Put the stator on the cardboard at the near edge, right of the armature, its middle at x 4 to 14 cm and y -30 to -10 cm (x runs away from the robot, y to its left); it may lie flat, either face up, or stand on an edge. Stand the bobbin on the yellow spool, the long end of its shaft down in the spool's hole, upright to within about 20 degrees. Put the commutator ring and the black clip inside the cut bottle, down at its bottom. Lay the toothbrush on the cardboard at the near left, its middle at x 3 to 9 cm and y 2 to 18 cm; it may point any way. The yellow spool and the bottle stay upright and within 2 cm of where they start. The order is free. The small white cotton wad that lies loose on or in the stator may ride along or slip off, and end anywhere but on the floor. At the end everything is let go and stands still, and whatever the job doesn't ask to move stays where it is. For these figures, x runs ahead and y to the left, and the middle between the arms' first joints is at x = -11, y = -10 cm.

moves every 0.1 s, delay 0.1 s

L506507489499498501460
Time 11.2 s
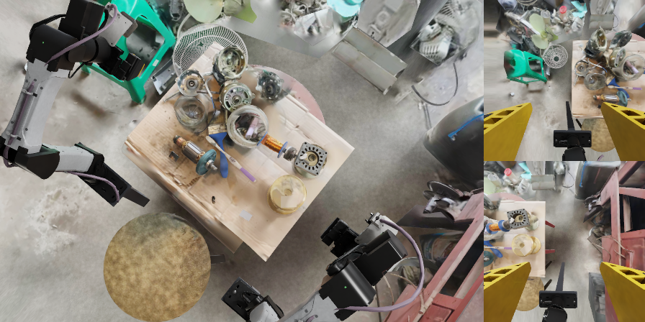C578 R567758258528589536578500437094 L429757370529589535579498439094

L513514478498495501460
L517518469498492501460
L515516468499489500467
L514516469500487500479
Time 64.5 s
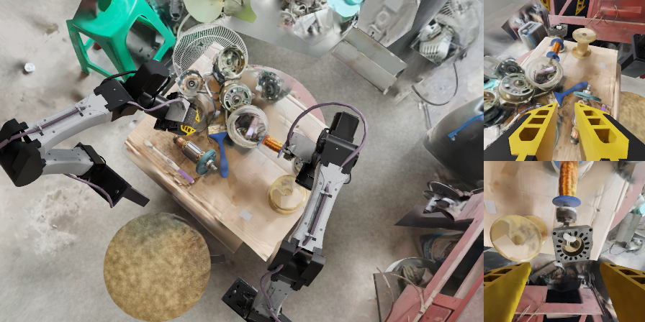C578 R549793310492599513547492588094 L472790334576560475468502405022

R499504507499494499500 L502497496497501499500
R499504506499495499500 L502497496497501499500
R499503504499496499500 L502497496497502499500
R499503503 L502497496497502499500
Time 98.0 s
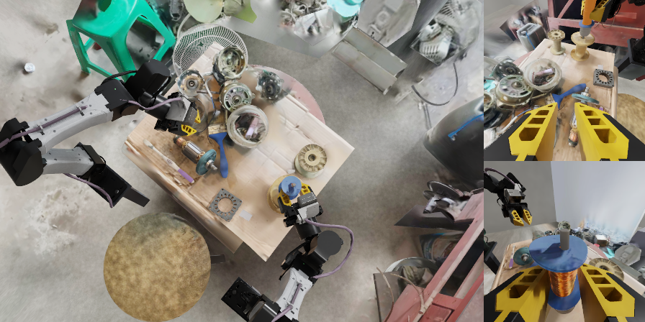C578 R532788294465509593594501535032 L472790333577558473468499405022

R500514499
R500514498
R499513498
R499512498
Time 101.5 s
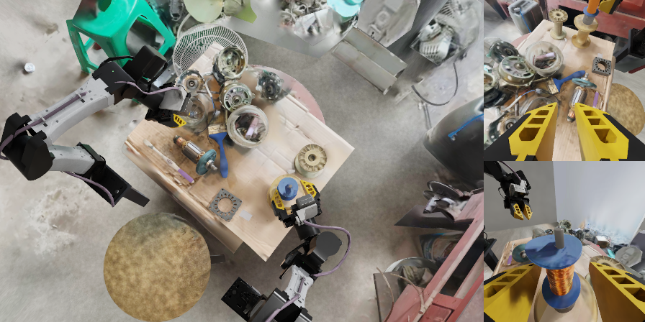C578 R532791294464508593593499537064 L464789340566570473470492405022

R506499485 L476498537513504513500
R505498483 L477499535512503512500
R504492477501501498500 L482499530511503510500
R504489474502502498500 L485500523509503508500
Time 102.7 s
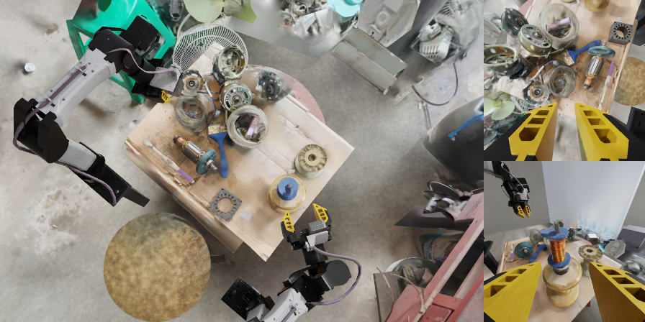C578 R539788279474508596597501526064 L454788355548586482467499406022

R500496493 L495499506
R500496494500502499500 L496499505
R500496493500502499500 L497499504
R499496495 L497499504
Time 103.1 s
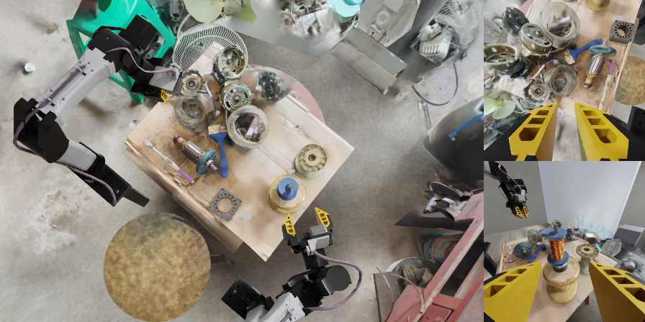C578 R540787277477508597597501523064 L453788356548586482467499406022

R498497497 L497500504
R498499498 L497499504
R498500499 L498500504
R498499499 L498500503
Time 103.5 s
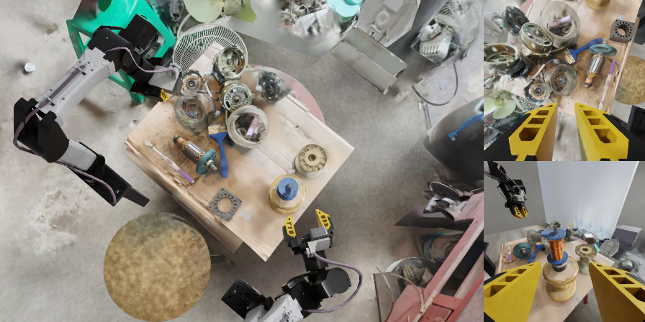C578 R541786276479508597598500521064 L453788356548586483467499406022

R498499499 L498500503
R498499499 L498500503
R498499499 L498500503
R498499499 L498500503
R498499499 L498500503
R498499499 L498500502
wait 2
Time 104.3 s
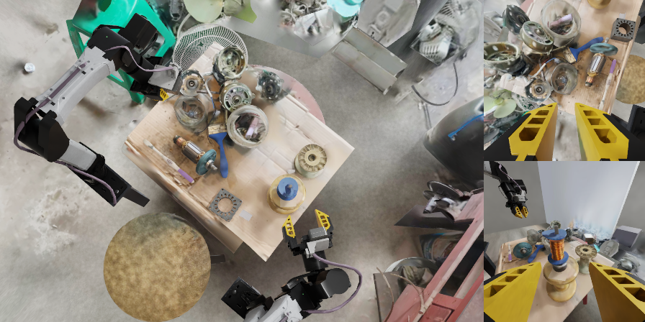C578 R540786276478508597598499522064 L453788357547587483467499406022

hold
hold
hold
hold
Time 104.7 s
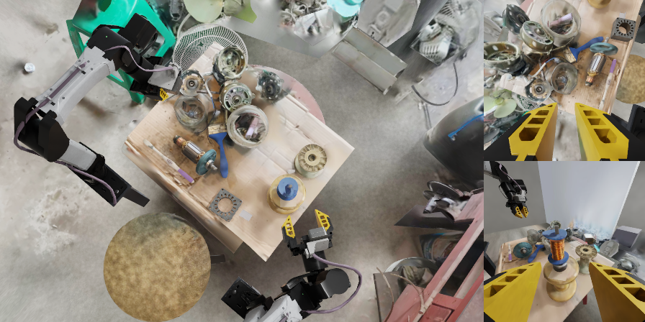C578 R540786276478508597598499522064 L453788357547587483467499406022

hold
hold
hold
hold
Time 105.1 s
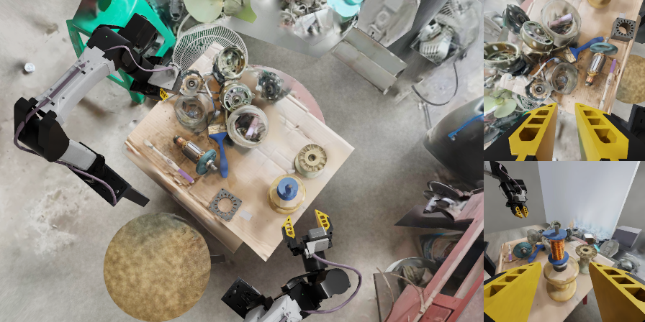C578 R540786276478508597598499522064 L453788357547587483467499406022

hold
hold
hold
hold
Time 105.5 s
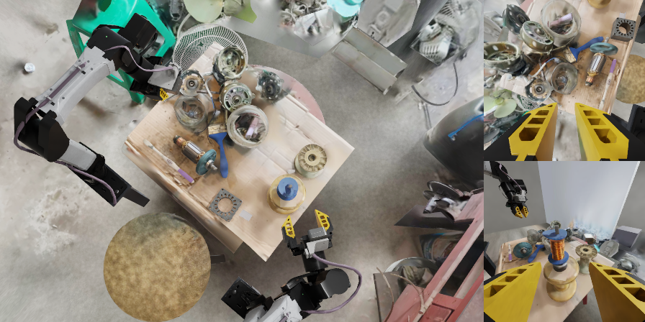C578 R540786276478508597598499522064 L453788357547587483467499406022

done
